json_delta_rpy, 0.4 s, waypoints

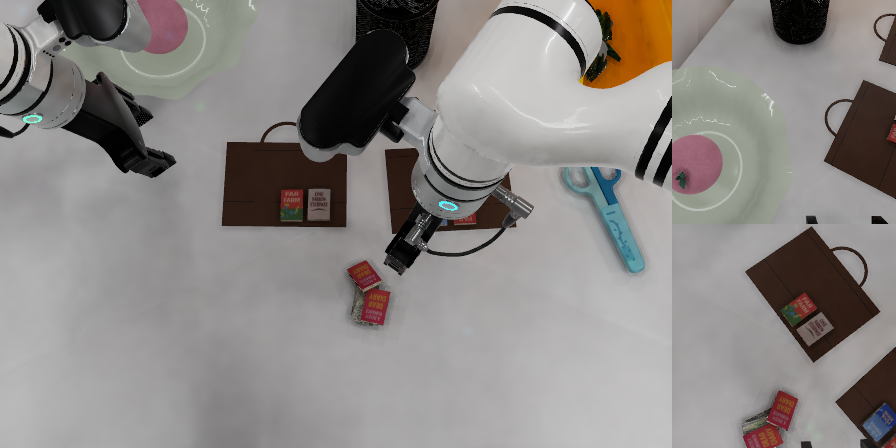R 369 -79 71, 8 7 -99, 79 -61 2, 40. L 468 156 82, 20 -31 -93, -90 -44 -5, 39. Camera 99 0 785, 37 -1 -93, -3 -100 0

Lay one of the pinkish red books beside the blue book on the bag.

{"right": {"position": {"x": -31.7, "y": 27.7, "z": -1.8}, "rotation": {"roll": -1.2, "pitch": 2.8, "yaw": -18.1}, "grip": 0.63}, "left": {"position": {"x": 0.0, "y": -0.2, "z": 0.0}, "rotation": {"roll": 0.0, "pitch": 0.0, "yaw": -0.1}}}
